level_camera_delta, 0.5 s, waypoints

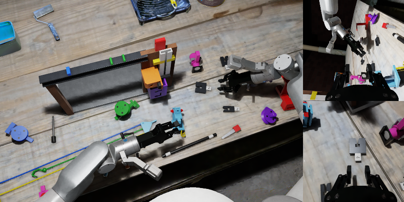R 280 1003 492, -68 73 11, 17 0 99, 27. L 77 912 284, 91 8 40, 3 97 -25, 34. Camera 1067, 0 92 39, 100 0 0

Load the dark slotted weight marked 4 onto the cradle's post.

R500500500500500500499 L489521505478473510502
